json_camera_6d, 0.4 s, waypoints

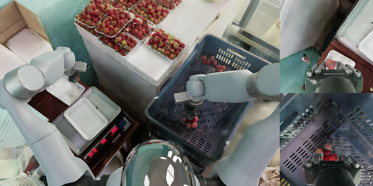R 234 110 1139, 2 44 90, -14 -89 44, 45. L -346 -78 1264, -5 22 97, -10 97 -23, 28. Camera 1277, -2 -44 -90
{"right": {"position": [0.234, 0.110, 1.139], "rotation": [-0.989, 0.138, -0.047, -0.144, -0.887, 0.438], "gripper": 0.045}, "left": {"position": [-0.346, -0.078, 1.264], "rotation": [0.994, 0.111, 0.021, -0.104, 0.969, -0.226], "gripper": 0.028}}

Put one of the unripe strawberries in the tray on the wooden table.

{"right": {"position": [0.234, 0.110, 1.139], "rotation": [-0.989, 0.138, -0.046, -0.144, -0.888, 0.437], "gripper": 0.044}, "left": {"position": [-0.472, -0.087, 1.342], "rotation": [0.947, 0.271, 0.173, -0.235, 0.951, -0.200], "gripper": 0.026}}
